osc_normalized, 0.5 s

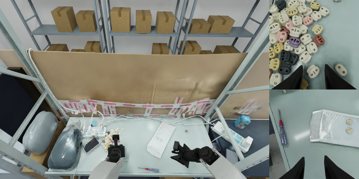R 442 -173 112, 27 61 -75, 91 -41 0, 30. L 518 173 22, 62 7 -78, 10 -100 -1, 32. Base. Camera 161 62 944, 71 -1 -71, 0 -100 1

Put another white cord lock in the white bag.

[0.000, 0.000, 0.000, 0.000, 0.000, 0.000, 0.33, 0.002, 0.002, -0.050, 0.001, 0.007, -0.001, 0.25, 0.000, 0.000, 0.000]
